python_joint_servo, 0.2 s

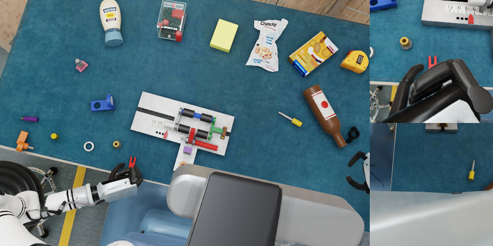R joints 19 -37 3 -105 -81 50 23, 334 -421 191, 4 58 -82, 100 -6 0, 25, tips -31 81 134, -35 121 133, -30 80 72, -46 83 67, -64 89 60. L joints -20 -93 15 -68 127 77 83, 235 188 37, 65 2 -76, 2 -100 0, 25, tips 34 79 134, 39 121 132, 32 81 71, 49 85 65, 65 90 57. Camera 194 1 1125, 19 4 -98, 20 -98 0
right.servo_j([0.326, -0.642, 0.058, -1.831, -1.407, 0.877, 0.395])
right.gripper.move(0.025)
right.move_thumb(-0.031, 0.081, 0.134)
right.move_index(-0.035, 0.121, 0.133)
right.move_middle(-0.030, 0.080, 0.072)
right.move_ring(-0.046, 0.083, 0.067)
right.move_little(-0.064, 0.089, 0.060)
left.servo_j([-0.344, -1.623, 0.257, -1.178, 2.220, 1.342, 1.454])
left.gripper.move(0.025)
left.move_thumb(0.034, 0.079, 0.134)
left.move_index(0.039, 0.121, 0.132)
left.move_middle(0.032, 0.081, 0.071)
left.move_ring(0.049, 0.085, 0.065)
left.move_little(0.065, 0.090, 0.057)

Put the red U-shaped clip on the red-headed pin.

right.gripper.move(0.030)
right.move_thumb(-0.031, 0.082, 0.134)
left.servo_j([-0.338, -1.646, 0.261, -1.143, 2.223, 1.352, 1.449])
left.gripper.move(0.023)
